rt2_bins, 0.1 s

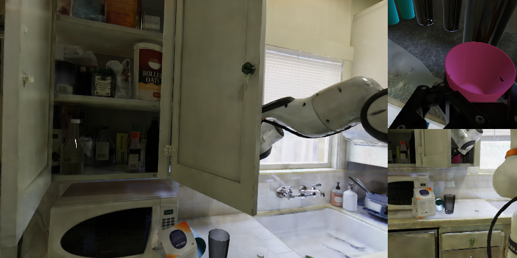R 799 -113 593, 88 4 -47, 6 -100 2, 69. Camera 90 512 746, 84 -55 -1, -55 -84 4

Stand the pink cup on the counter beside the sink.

0 128 128 128 128 128 128 173
